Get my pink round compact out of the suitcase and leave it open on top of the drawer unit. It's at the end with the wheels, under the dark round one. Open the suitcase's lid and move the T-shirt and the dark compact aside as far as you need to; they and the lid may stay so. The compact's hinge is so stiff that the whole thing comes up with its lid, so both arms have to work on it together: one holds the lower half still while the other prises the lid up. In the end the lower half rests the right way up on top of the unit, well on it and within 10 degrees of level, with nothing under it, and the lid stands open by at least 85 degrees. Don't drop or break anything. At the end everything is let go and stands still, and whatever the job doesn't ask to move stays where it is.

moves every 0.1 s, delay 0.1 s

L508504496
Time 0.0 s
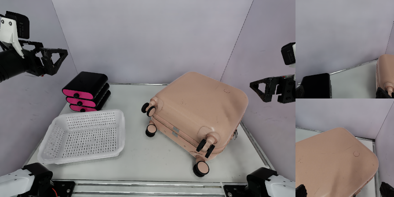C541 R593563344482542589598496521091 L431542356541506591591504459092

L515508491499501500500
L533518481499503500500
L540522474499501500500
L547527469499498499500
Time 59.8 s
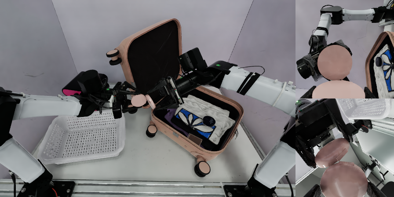C541 R504585343411535471545578456057 L495589351597495477503600494057

R499497495496496502500 L497495502
R499497494496496502500 L497495502
R499496494496496502500 L497495503
R499496495497496502500 L497495503
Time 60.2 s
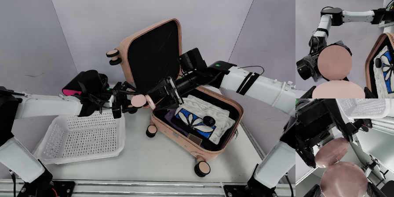C541 R504585343411535470545578456057 L495589351597495476503600494057

R499496495497496502500 L497495503502499499529
R499497495497496502500 L497495503502499499529
R499497496497497501500 L498496502502499499522
R499497499497499501500 L501500496
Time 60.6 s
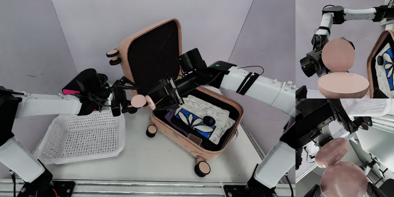C541 R504585342411534468545578457057 L494588353597494477505600496085

R498498500497499501500 L502502494499497501500
R498497500497499501500 L502502494498492501500
R498498500 L502503492497480501500
R498498500 L502505489496471501500
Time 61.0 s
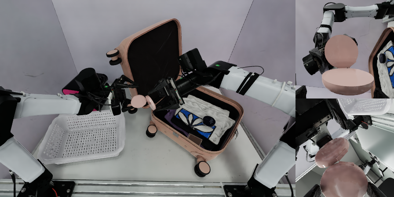C541 R504584342412533467545578457057 L494586354598493482506600497085

R498498501 L503510488494462501500
R498498500 L504513494494456502500
R497500503 L503515499493453502500
R497501504 L500515504494450503500
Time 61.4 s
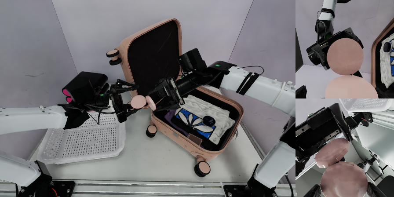C541 R504584341412532465545578457057 L495584348599491512510599494085

R497501505 L495517510494448504500
R497501505499502499500 L491518511494448505500
R497501505499502499500 L487519513495455505500
R497501505 L484518513497462506500
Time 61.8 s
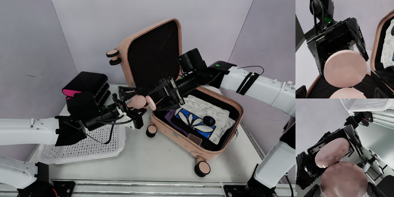C541 R504584341412531465545578457057 L498584345586492550514599493085

R497501505499502499500 L485514513499474506500
R497501505499502499500 L490513510500483506500
R497501505 L495510504501491506500
R498500504 L500508498502496505500
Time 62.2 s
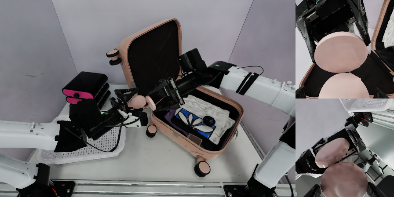C541 R504584341412532465545578456057 L494586350570494571515599493085

R498498503 L503507495502499505500
R499497501 L504507493502501505500
R499496501 L505506492502501505500
R500496501 L505506492502502505500
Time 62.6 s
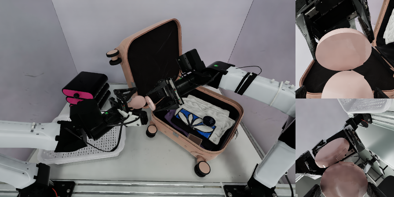C541 R503585342412532465546577455057 L493587351568495573515599493085

R500496501 L505506492502502505500
R500496500 L505506492502502504500
R499497500 L505506492502502505500
R499497500 L505506492502502505500
R500497500 L505506492502502505500
R500497501 L505506492502502504500
R500497501 L505506492502502504500
R500497500 L504506493501502504500
R499497500 L504506495501501504500
R499497500 L503506495501501504500
